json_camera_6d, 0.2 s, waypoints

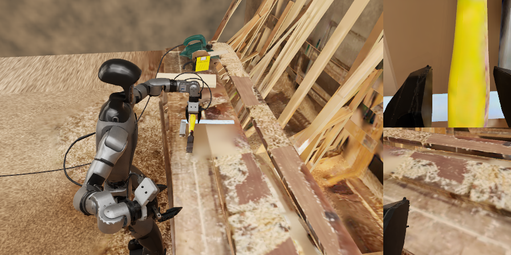R -59 200 769, 80 -14 59, 56 55 -62, 80. L 8 -32 1369, -2 93 37, -100 -3 3, 45. Camera 829, 0 -80 -59
{"right": {"position": [-0.059, 0.200, 0.769], "rotation": [0.240, -0.823, -0.515, 0.557, 0.551, -0.622], "gripper": 0.080}, "left": {"position": [0.008, -0.032, 1.369], "rotation": [-0.040, 0.364, -0.930, -0.999, -0.034, 0.030], "gripper": 0.045}}

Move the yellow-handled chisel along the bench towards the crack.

{"right": {"position": [-0.059, 0.200, 0.769], "rotation": [0.239, -0.823, -0.515, 0.557, 0.551, -0.622], "gripper": 0.080}, "left": {"position": [0.005, -0.026, 1.374], "rotation": [-0.035, 0.366, -0.930, -0.999, -0.043, 0.020], "gripper": 0.044}}
